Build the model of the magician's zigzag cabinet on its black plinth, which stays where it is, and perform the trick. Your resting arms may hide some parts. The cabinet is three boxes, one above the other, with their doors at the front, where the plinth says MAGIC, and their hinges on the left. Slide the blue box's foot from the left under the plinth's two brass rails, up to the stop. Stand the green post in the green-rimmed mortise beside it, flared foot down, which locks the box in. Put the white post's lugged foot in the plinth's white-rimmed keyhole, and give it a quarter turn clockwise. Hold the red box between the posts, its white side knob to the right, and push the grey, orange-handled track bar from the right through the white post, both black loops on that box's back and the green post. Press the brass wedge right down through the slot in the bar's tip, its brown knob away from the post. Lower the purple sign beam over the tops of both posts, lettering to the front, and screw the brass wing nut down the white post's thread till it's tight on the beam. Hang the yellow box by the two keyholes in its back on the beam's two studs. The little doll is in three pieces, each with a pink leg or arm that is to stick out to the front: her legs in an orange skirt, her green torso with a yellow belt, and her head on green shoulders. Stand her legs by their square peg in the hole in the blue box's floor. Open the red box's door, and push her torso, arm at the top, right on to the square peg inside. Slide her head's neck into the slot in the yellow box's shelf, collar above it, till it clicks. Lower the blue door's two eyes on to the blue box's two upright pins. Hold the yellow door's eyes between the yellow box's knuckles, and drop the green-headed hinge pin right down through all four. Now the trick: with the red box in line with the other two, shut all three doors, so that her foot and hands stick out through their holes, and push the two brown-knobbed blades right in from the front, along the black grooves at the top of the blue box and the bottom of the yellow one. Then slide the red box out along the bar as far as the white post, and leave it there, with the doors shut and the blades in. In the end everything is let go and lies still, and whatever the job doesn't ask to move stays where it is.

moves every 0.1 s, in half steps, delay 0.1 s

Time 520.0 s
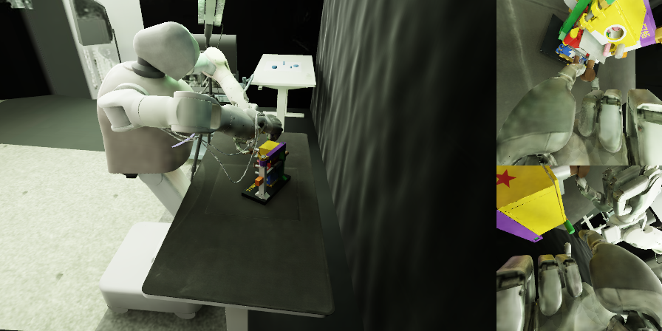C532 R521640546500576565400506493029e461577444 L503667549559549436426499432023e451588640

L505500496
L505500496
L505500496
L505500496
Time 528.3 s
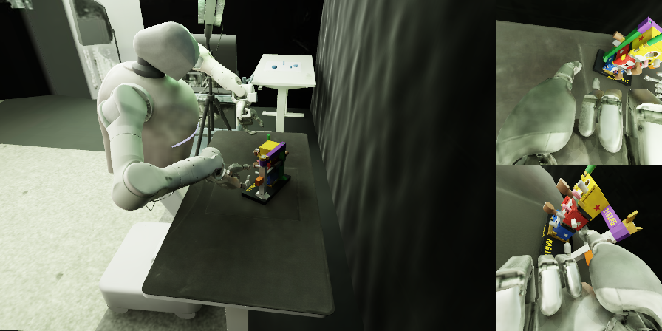C532 R500670512564507576505400505029e421622419 L513659593577540451438532429038e426583654

hold
hold
hold
R505500507e512498503
R516502526503498503500e538494512
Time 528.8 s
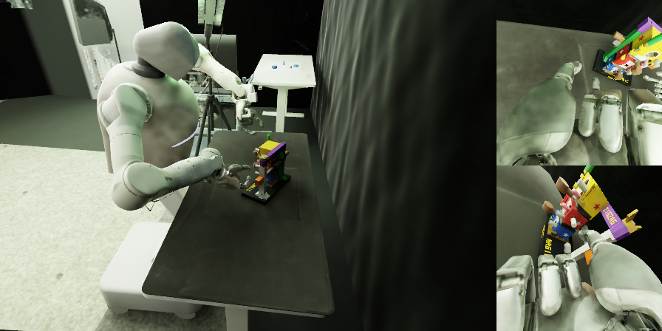C532 R501671512565507576505400505029e423622420 L513659593577540451438532429038e426583654

R529504542e565486524
R537504540e576474530
R539502529497500497500e571468528
R528500514e546476519
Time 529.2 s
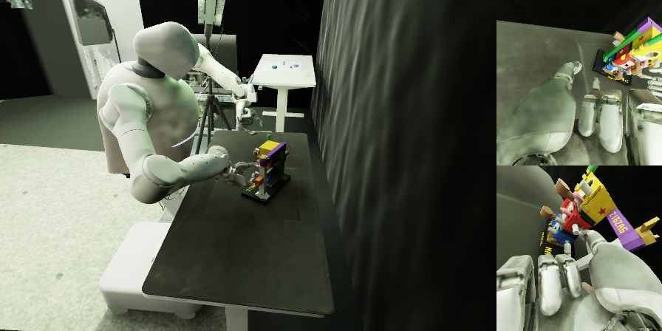C532 R507672519564507576507400504029e434618424 L513659593577540451438532429038e426583654

R511498506e518490507
hold
hold
hold
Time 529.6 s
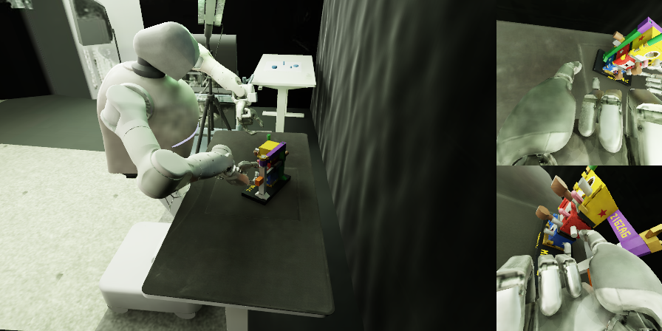C532 R509672521564508576506400505030e439616426 L513659593577540451438532429038e426583654

hold
R505502507
R508502509
R507500512
R507500510499502498500
R506502508
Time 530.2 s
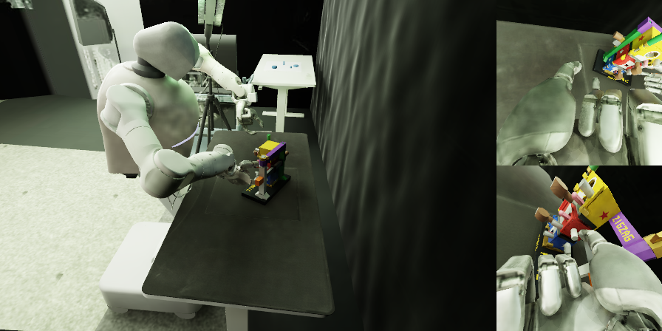C532 R511672523564507576505400505030e440616427 L513659593577540451438532429038e426583654

R504502505e513490505
R504500505e516486506
R505500507
R505500507
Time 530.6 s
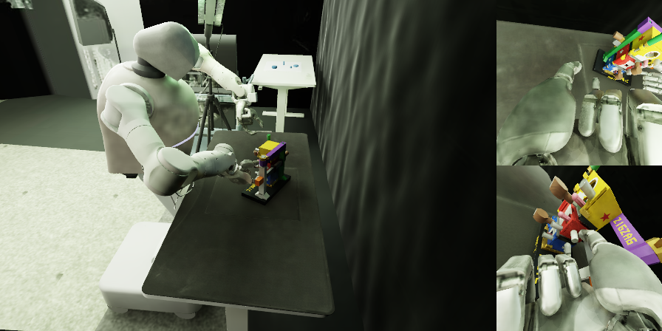C532 R512672524565507576505400505030e443615429 L513659593577540451438532429038e426583654

R505500507
R504500505
R502500505
R502500505e514488507
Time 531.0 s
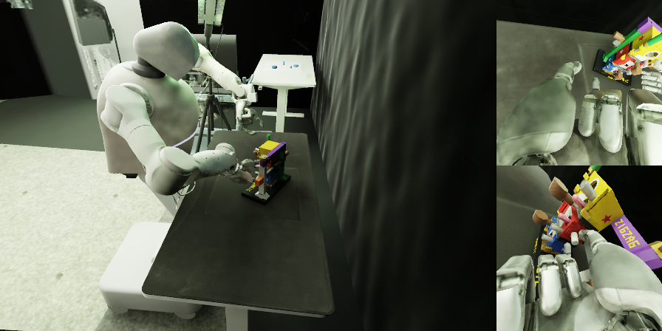C532 R513672525565507576505400505030e444616430 L513659593577540451438532429038e426583654

R504502505e514486507
R505500507
R502500504
hold
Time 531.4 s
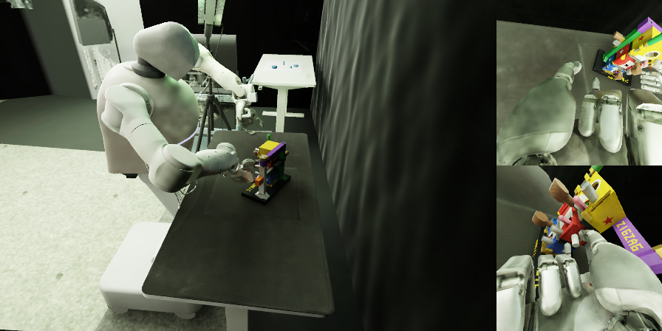C532 R514673526565507576505400505030e446614431 L513659593577540451438532429038e426583654

R504502498500500500489
R506502499500500500489
R506502499
R504502500
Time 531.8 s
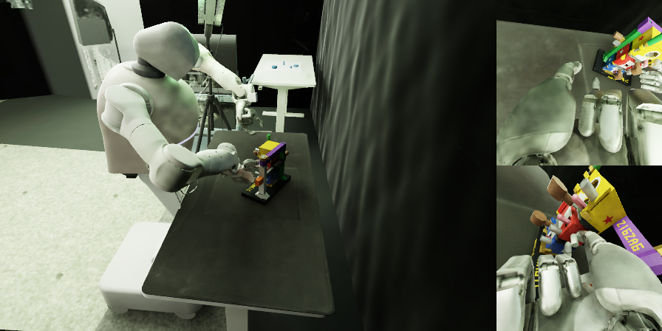C532 R515673526565507576505400505020e446614431 L513659593577540451438532429038e426583654

R503500501500500500481
R501500502500498500481e507490501
R500500500500498500490e507490501
R500500500500500500490
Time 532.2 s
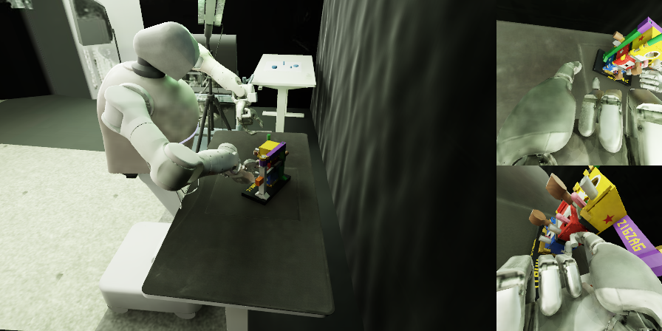C532 R515673526565507576505400505013e447613432 L513659593577540451438532429038e426583654

R500500500500500500490
hold
hold
hold
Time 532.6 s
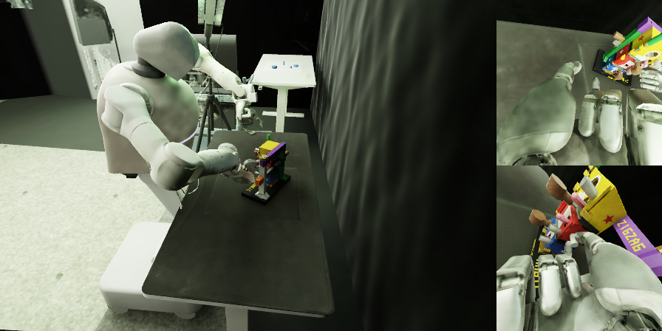C532 R515673526565507576505400505013e447613432 L513659593577540451438532429038e426583654

hold
R497500499
R496500495
R497500493
R497500493
R495500493
